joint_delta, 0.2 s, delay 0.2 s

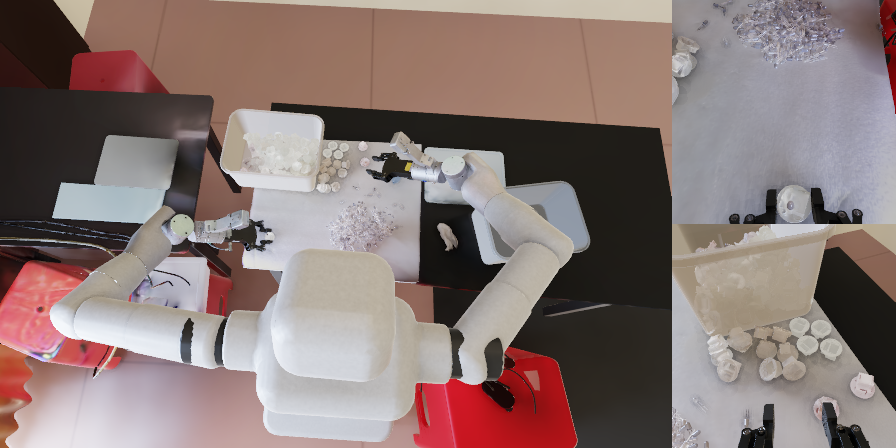R joints 72 39 -109 -65 69 -9 34, 530 -93 83, 30 80 -52, 94 -35 0, 39. L joints -22 73 62 -90 -38 -16 -46, 314 216 20, 14 -81 -57, -98 -17 0, 28. Camera -20 12 1219, 30 0 -95, 5 -100 2

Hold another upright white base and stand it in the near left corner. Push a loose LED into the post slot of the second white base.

R481454511581501515506501 L502495502506503498502484
